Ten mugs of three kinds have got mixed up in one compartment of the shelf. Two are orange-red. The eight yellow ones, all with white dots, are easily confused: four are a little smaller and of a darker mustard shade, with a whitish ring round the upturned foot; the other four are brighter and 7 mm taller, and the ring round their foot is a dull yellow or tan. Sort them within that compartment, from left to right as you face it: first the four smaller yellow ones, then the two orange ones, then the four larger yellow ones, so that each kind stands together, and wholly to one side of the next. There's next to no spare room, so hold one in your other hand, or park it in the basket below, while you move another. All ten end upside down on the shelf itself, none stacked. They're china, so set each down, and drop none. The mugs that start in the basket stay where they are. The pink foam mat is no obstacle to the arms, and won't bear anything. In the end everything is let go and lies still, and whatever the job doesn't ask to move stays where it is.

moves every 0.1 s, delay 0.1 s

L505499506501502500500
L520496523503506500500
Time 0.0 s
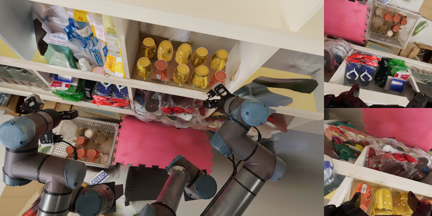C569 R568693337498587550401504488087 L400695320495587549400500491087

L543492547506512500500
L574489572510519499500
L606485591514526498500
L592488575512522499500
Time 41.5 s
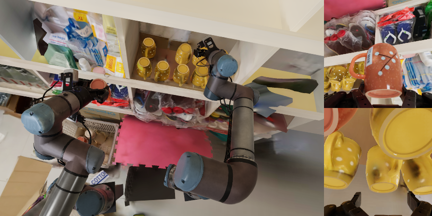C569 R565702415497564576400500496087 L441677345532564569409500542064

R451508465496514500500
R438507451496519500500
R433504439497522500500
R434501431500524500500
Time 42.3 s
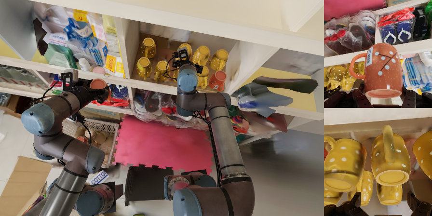C569 R539703393519566572403500525087 L441677345532564569409500542064

R488497478502506500500
R494499488501503500500
R497500494
R499501497
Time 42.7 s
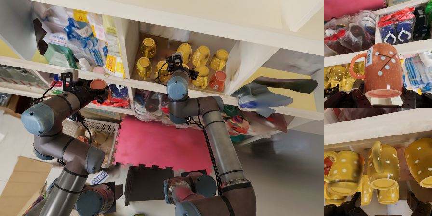C569 R535702386524564573405500532087 L441677345532564569409500542064

R499501498
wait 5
R501505503
R501510505
R502513507
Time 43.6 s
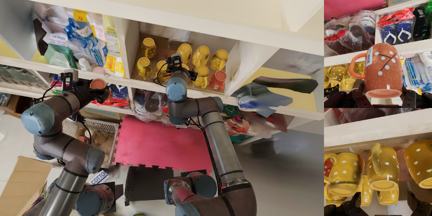C569 R535702385524565572405500532087 L441677345532564569409500542064

R503516508
R503516509
R503516509
R503516509
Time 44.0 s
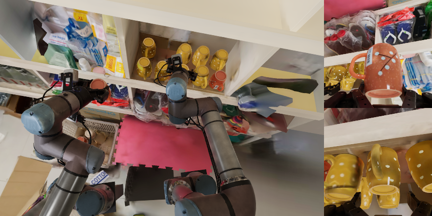C569 R535705387524565572405500532087 L441677345532564569409500542064

R503516509
R502516507
R502515506
R501512504
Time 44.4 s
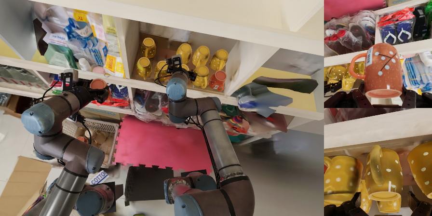C569 R536709389524565572405500532087 L441677345532564569409500542064

R501509503
R501506502500500500460
R500504501500500500460
R500502501500500500460
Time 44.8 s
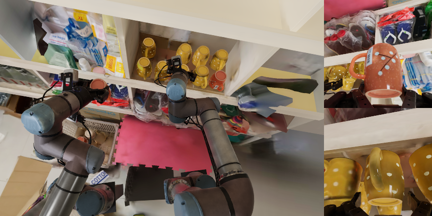C569 R536711389524565572405500532087 L441677345532564569409500542064

hold
R500501501500500500460
R500500501500500500460
R500501501500500500460
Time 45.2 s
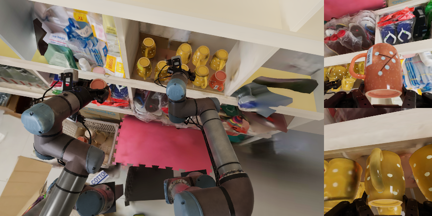C569 R536712390524564572405500532060 L441677345532564569409500542064

R500501500500500500460
R500501500500500500460
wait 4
R500493500
R500485500
R500460500
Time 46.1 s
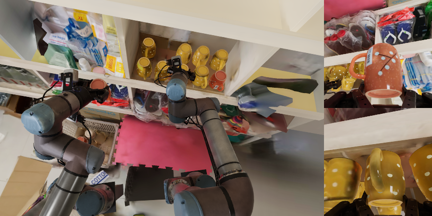C569 R536712390524564573405500532060 L441677345532564569409500542064

R500436500
R500416500
R500430499
R500424499
